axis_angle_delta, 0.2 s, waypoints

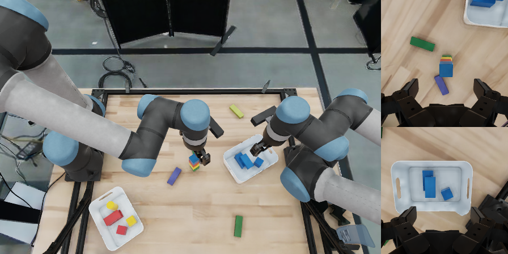R 11 -256 178, 0 0 -100, 49 -87 0, 85. L -5 5 191, 0 1 -100, -81 -58 -1, 85. Camera -309 15 1029, 43 0 -90, -1 -100 -1

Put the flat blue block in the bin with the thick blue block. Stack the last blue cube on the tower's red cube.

right position: 0.1 0.1 0.1; rotation: 0.86 -0.50 -0.09 0.1; gripper: 8.5
left position: 0.0 -0.1 0.2; rotation: -0.97 0.07 0.25 0.1; gripper: 8.5
